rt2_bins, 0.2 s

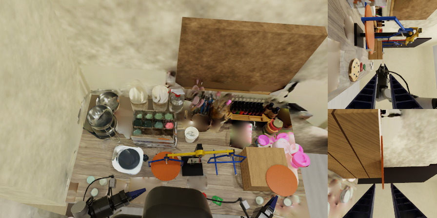R 246 -510 127, 82 -58 0, 0 0 100, 31. L 236 92 132, 51 -86 0, 0 0 100, 25. Camera 31 14 1301, 48 1 -88, 7 -100 2

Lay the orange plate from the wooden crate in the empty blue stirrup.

0 129 127 128 128 128 128 181 128 128 128 128 128 128 193
